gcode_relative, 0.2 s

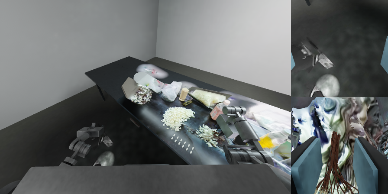R 423 -586 72, 1 -9 -100, -100 3 -1, 28. L 487 416 71, 75 4 -66, 2 -100 -4, 82. Base. Camera 73 2 800, 73 0 -68, -1 -100 -1

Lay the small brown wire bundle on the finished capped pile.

T1 G91 G1 X-0.6 Y0.1 Z0.3 A0.0 B0.0 C0.0 S45.4
